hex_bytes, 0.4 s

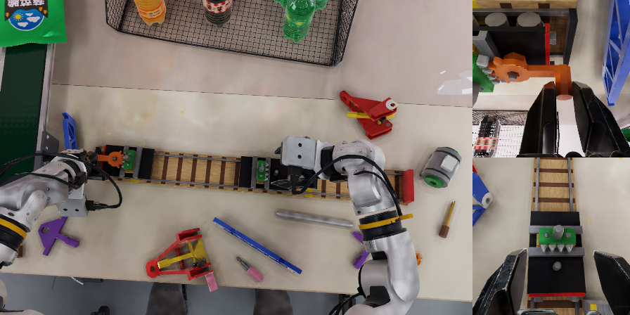R 79 765 188, -70 71 7, 9 0 100, 54. L -283 783 213, 4 86 50, -100 0 8, 12. Camera 850, 0 97 26, 100 0 0

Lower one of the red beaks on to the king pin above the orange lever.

800800800800800800575804803805800800800A66
